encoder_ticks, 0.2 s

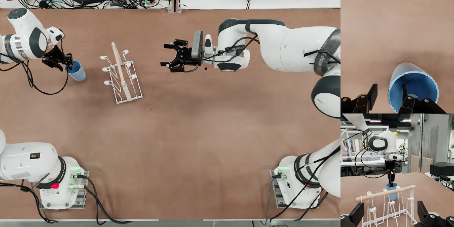R joints 45 25 -4 -115 130 124 -149, 468 74 256, 15 98 -11, 99 -15 0, 88. L joints 5 11 0 -136 -4 145 1, 501 566 98, -1 -5 -100, 12 -99 5, 44. Camera -96 42 1041, 35 0 -94, 0 -100 0
2558,2331,2005,734,3526,3465,350,88,2104,2170,2044,504,2008,3700,2059,44

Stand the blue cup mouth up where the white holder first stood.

2563,2334,2000,737,3527,3463,351,88,2115,2108,2045,494,1992,3656,2093,44
